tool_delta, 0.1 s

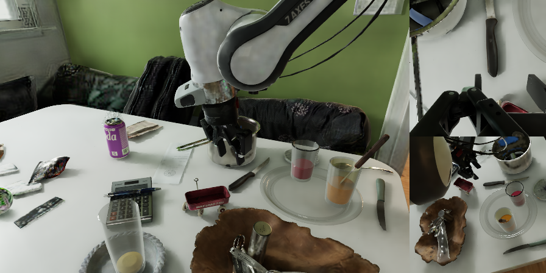R 55 325 568, 20 97 16, 67 -1 -75, 58. Camera 428, -1 43 90, 100 3 0

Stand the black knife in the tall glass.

R512495521502500496501
